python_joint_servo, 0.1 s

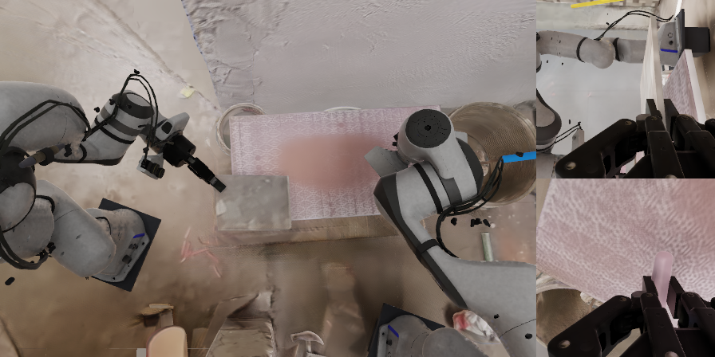R joints -28 -9 63 -127 -16 121 76, 455 -239 386, 20 -31 -93, 58 80 -14, 17. L joints -21 -5 18 -162 -72 87 67, 213 203 362, -36 -93 -4, 2 4 -100, 10. Camera 120 71 1242, 18 3 -98, 34 -94 4
right.servo_j([-0.487, -0.165, 1.094, -2.215, -0.272, 2.110, 1.322])
right.gripper.move(0.017)
left.servo_j([-0.369, -0.087, 0.317, -2.835, -1.256, 1.520, 1.171])
left.gripper.move(0.010)

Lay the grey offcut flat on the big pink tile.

right.servo_j([-0.461, -0.176, 1.144, -2.248, -0.246, 2.200, 1.454])
right.gripper.move(0.000)
left.servo_j([-0.356, 0.003, 0.333, -2.816, -1.307, 1.481, 1.241])
left.gripper.move(0.000)
